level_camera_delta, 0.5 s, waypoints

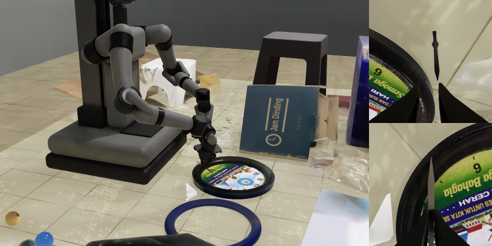R 81 790 1663, -16 94 30, 87 0 48, 7. L 99 794 1841, 6 100 -1, -3 1 100, 21. Camera 881, 0 34 94, 100 0 0

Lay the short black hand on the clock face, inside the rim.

R527506503500512500495 L492508517500495503500
